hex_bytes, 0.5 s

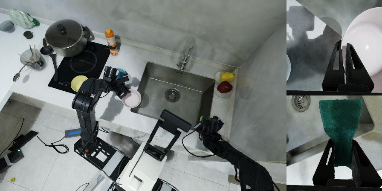R 325 900 167, 19 85 50, 69 24 -68, 21. L -88 923 396, 62 77 14, 31 -8 -95, 5. Camera 1006, 0 93 37, 100 0 0

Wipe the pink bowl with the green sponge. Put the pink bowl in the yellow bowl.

7C34E477FA9849A969FFFA9592DA23991841854FFF
